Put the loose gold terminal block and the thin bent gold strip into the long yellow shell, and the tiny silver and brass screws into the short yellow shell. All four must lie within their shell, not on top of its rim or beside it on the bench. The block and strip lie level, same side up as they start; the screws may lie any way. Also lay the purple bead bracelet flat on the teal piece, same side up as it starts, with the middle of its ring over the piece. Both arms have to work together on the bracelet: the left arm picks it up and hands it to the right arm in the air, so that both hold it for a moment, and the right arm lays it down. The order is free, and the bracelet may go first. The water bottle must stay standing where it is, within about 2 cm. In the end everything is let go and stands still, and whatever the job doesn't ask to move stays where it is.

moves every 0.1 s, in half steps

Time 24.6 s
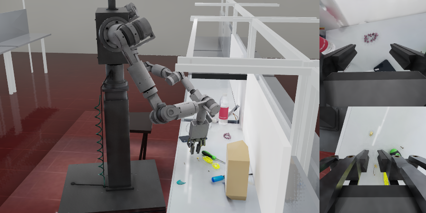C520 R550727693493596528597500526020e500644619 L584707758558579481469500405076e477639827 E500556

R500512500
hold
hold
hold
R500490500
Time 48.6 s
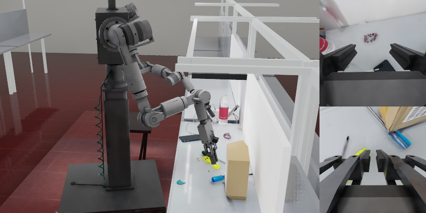C520 R571720652527595484450500414014e485648625 L584707758558579481468500405076e477639827 E500556

R468502484500572502500
R472510486500562500500
R477518489500552500500e492502560
R485530494500536500500e494500544
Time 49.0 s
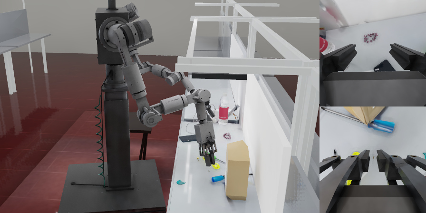C520 R566723649518595474417500444016e484649637 L584707758558579481468500405076e477639827 E500556

R490538499500518500500
R496532499500506502500
R498524500
R498512500
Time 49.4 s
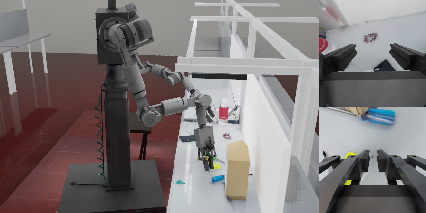C520 R565729649516595473415499448016e484649639 L584707758558579481468500405076e477639827 E500556

hold
hold
hold
R502504500
R504508501
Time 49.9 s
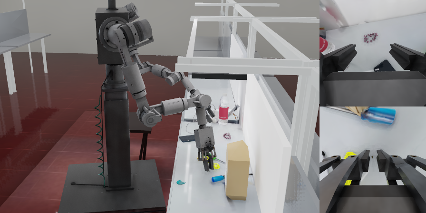C520 R565729649516595473415499448016e484649639 L584707758558579481468500405076e477639827 E500556

R502512500500502498500
R502512500
R502510500
R502508500
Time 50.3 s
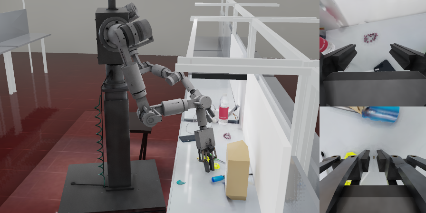C520 R566731649517595473414500449016e484649640 L584707758558579481468500405076e477639827 E500556

R500506500
hold
R502502500500500500495
R502502500500500500495
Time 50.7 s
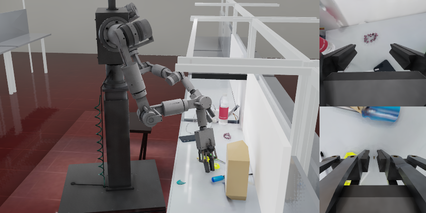C520 R566731649517595473414500449015e484649640 L584707758558579481468500405076e477639827 E500556

R500502500500500500495
R495502509500500500495
R498496504500500500495
R500500500500500500495
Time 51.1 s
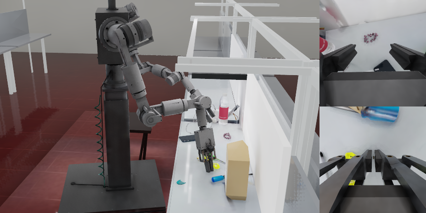C520 R565731649517595472414500449005e484649640 L584707758558579481468500405076e477639827 E500556

R500502500500500500495
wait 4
R500500500500500500509
hold
hold
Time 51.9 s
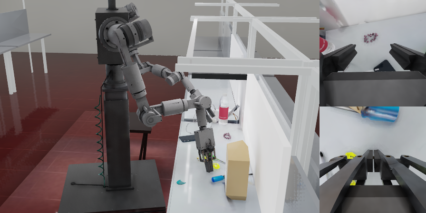C520 R565731649517595472414500449002e484649640 L584707758558579481468500405076e477639827 E500556

hold
R500486500
R500470500
R502456502500490500500
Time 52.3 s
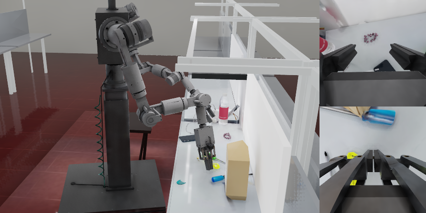C520 R565727650517595473415500447002e484649639 L584707758558579481468500405076e477639827 E500556

R503446506500478500500
R507464509500460500500
R511486511500446500500
R510496513500434500500
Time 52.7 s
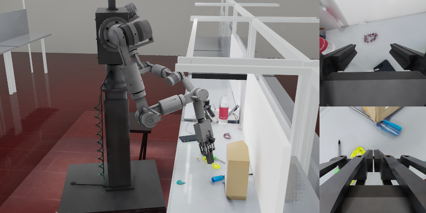C520 R567720652524595480438499422002e483649631 L584707758558579481468500405076e477639827 E500556

R510500513500426500500
R510502513500426500500
R510502513500428500500
R510506513500438500500
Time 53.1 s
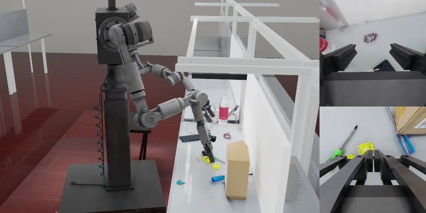C520 R569720656531595494484499401002e482648616 L584707758558579481468500405076e477639827 E500556

R513510512500448500500e510488455
R515516506500466500500e509494479
R514522504502484500500
R510518503500494500500
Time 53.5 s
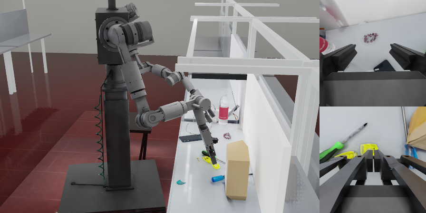C520 R572724657531595503511499401002e484646610 L584707758558579481468500405076e477639827 E500556

R506514501
R504508502
hold
hold
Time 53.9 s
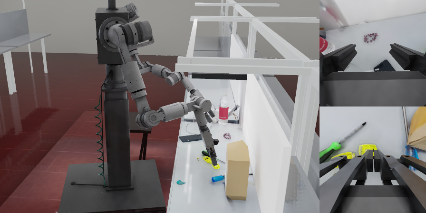C520 R573725657531595502511499401002e485646610 L584707758558579481468500405076e477639827 E500556

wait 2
R504502501
R508504501
R512508502
R516510504
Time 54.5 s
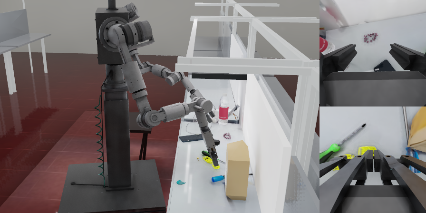C520 R575726657531595502511499401002e486646611 L584707758558579481468500405076e477639827 E500556

R514508504
R510506503
R504504501502500500514
R502502500502500500508
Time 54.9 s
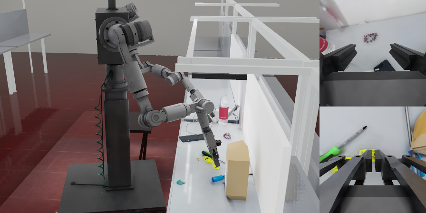C520 R576727658531595503512499401008e487646612 L584707758558579481468500405076e477639827 E500556

R500502500500500500505
hold
hold
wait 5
R500486500
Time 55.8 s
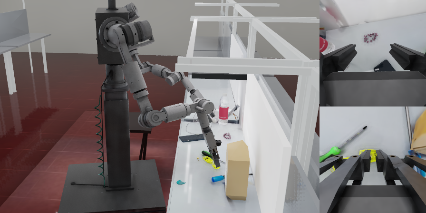C520 R576727658531595503512499401012e487646611 L584707758558579481468500405076e477639827 E500556

R500470500
R497452506500494500500
R495440511500488498500
R483450526501474496509
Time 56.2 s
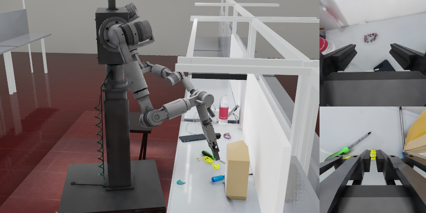C520 R575718659531595505516499401012e489645610 L584707758558579481468500405076e477639827 E500556

R473462541501460494509
R463480554503446492519
R455496565505436493514
R451502568507432493521
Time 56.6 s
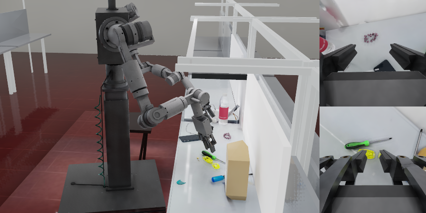C520 R568712671532593519553499416030e488643602 L584707758558579481468500405076e477639827 E500556

R451500570507430493514
R453500565509434493520
R454502563509438495514
R465500554508450497516e521494495
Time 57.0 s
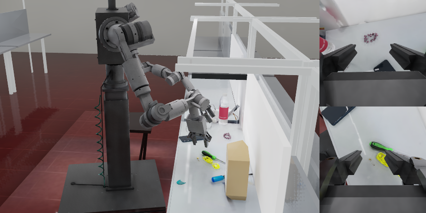C520 R557713687520589540591499458055e491639594 L584707758558579481468500405076e477639827 E500556

R472498543506458499510
R483500526504476501507
R495500511502492500500
hold
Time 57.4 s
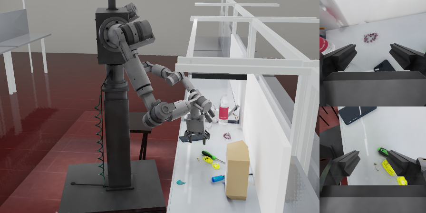C520 R554713692513588545596500472062e494638595 L584707758558579481468500405076e477639827 E500556

hold
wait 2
R504500515500496500500 L498500518500498500500 B500498494
R506500529 L497500536500496500500 B500495489
R509500537500496500500 L496504546500494500500 B500492484
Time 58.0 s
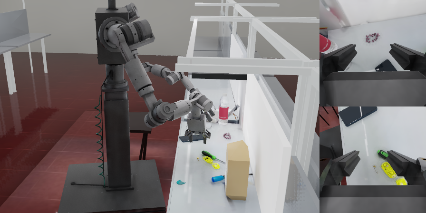C520 R555712694513588545596499474062e495639597 L584706761559579481470500405076e477641828 E500556

R507500539500494500500 L494504546500494500500 B499490482
R508500535500494500500 L495502542500494500500 B499489479
R508500535500494500500 L495502542 B499489478
R508500537 L494504542500496500500 B499489478
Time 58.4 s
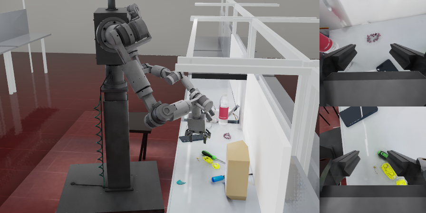C520 R555712695513588545597499474062e495640598 L584707762559578481470500405076e477643829 E500556

R509500537500496500500 L494502542500494500500 B499489478
R509500537500494500500 L494502544502494500500 B499489478
R509500537500494498500 L495502544502494500500 B499489478
R508500537500494500500 L495502542500494500500 B499489478
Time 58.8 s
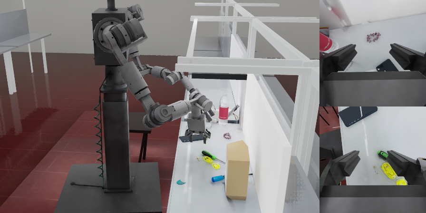C520 R555713695513588545597499474062e493641599 L584707761559579481470500405076e477645829 E500556

R508500536 L496504542 B499489478
R508498538502496500500 L496504544500496500500 B499489478
R507500538500494500500 L495502544500494500500 B499489479
R509500538500494500500 L493502542500494500500 B499489478
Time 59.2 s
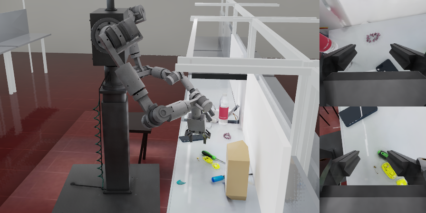C520 R555713695512588545597500474062e492642601 L584707761559578481469500405076e477646829 E500556

R510500538500494498500 L496502544500494500500 B499489478
R508500536500496500500 L496502542500494500500 B499489478
R508500536500496500500 L494504542500494500500 B499489478
R504500522 L496502524 B499492484
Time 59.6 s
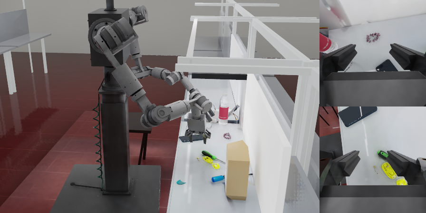C520 R555713694513588545596499473062e491641601 L584707761559578481470500405076e478648829 E500556

R500500506 L498502508 B499495490
B500497494
hold
hold
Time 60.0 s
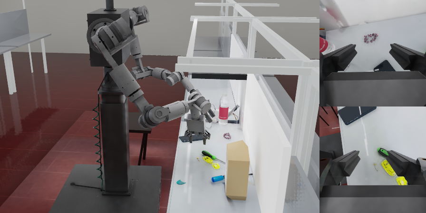C520 R554713692514588545596499472062e489641600 L584707758559578480468500405076e479648828 E500556

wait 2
L504502502e504500500
L512506507502504502500e508500496
L525512513504508502500e510498490
L535514516504510502500e513498485
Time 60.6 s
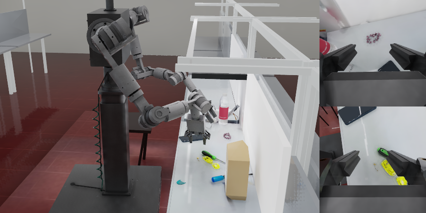C520 R554713692514588545596499472062e489641600 L587709761558579481466502406076e480648827 E500556

L539518516506512504500e517496481
L541522516504512504500e521496477
L541524514502514504500e521494477
L537526510502518504500e521494475
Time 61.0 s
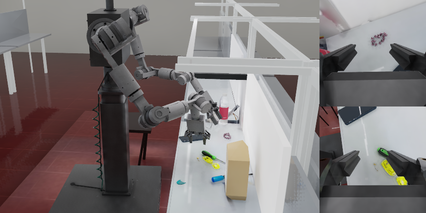C520 R554713692514588545596499472062e489641600 L596714765553582477454505411076e484646822 E500556

L532526503500518502500e521494473
L526526495496516502500e519494473
L522526489496516502500e519492473
L517520483496516500500e517492475
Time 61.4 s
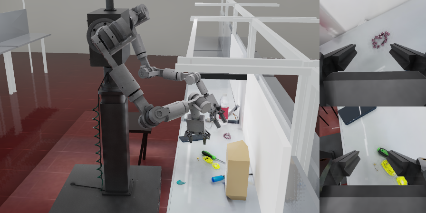C520 R554713692514588545596499472062e489641600 L601720765548582470442503418076e488645817 E500556

L511516481494514500500e513494477
L507514482494512500500e511494481
L505510482494508498500e509496486
L504506490496504498500e504498492
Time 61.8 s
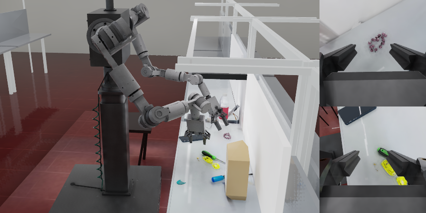C520 R554713692514588545596499472062e489641600 L603723761546581463436501423076e490644814 E500556

L500504496e504500498
hold
hold
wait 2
L502508496500502502495
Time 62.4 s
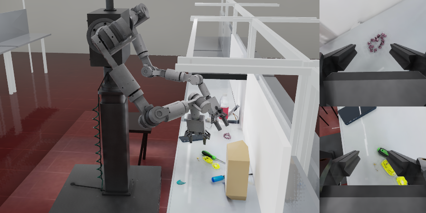C520 R554713692514588545596499472062e489641600 L602724760545581462435500424076e491643813 E500556

L502516492500502502495
L503524488500502500495
L507528486502502500489e523496519
L511526487500500500489e527494523
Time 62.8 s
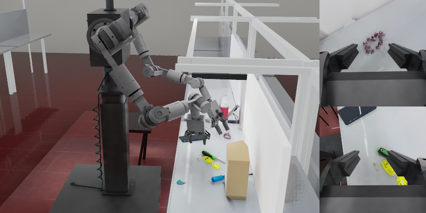C520 R554713692514588545596499472062e489641600 L603729757544581461435499424066e494642814 E500556

L512522491500502498490
L510516494
L508510494
L504504498500500500495
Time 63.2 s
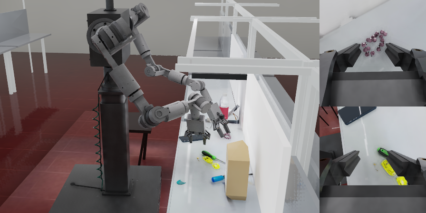C520 R554713692514588545596499472062e489641600 L605732756544581461434500425059e497641815 E500556

L502502500500500500495e509500512
L500500500500500500495e507500512
L500502500502500500489
L500502500500500500489
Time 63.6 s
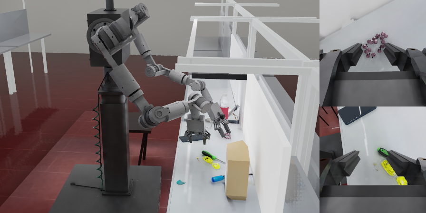C520 R554713692514588545596499472062e489641600 L606731756545581461435500424052e498641816 E500556

L500500500500500500489
L500502500500500500489
L500500500500500500495
L500500500500500500495
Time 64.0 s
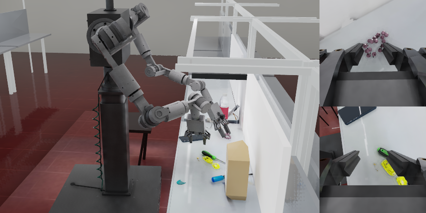C520 R554713692514588545596499472062e489641600 L606731756544581461434500425047e498641816 E500556

L500502500500500500495
L500502500500500500505
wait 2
L500490500
L500480500
R500498506 L496468498
